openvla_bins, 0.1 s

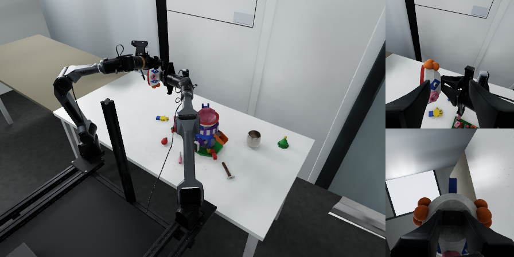R -157 -279 1366, -60 -35 72, -8 92 38, 30. L -186 -315 1220, 33 -25 91, 94 12 -31, 57. Camera 948, 1 -77 -63

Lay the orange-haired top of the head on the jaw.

135 128 123 131 136 118 42 128 128 129 127 128 129 146
